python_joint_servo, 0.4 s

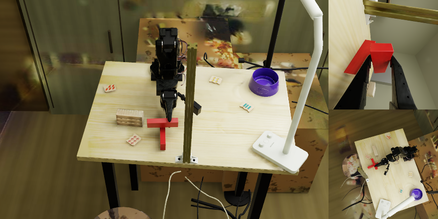R joints -3 24 77 -88 3, 232 12 53, 97 5 -23, 23 1 97, 27. Camera 1051 28 991, -67 -2 -74, -3 100 -1
arm.servo_j([-0.053, 0.412, 1.344, -1.529, 0.044])
arm.gripper.move(0.027)

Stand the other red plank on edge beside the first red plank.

arm.servo_j([-0.059, 0.510, 1.309, -1.593, 0.042])
arm.gripper.move(0.016)
